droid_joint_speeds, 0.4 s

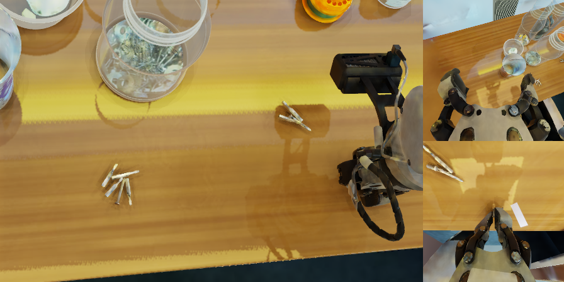R joints -161 67 117 -111 73 34 2, 277 -175 11, 0 0 -100, 5 -100 0, 3. L joints 109 -80 -121 -134 51 -29 -61, 358 335 218, 79 -24 -57, -27 -96 2, 120. Camera 138 193 847, 21 -23 -95, -5 -97 22

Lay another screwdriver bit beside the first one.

[0.00, 0.00, 0.00, 0.00, 0.01, -0.01, 0.00, 0.85, 0.00, 0.00, 0.00, 0.00, 0.00, 0.00, 0.00, 0.00]
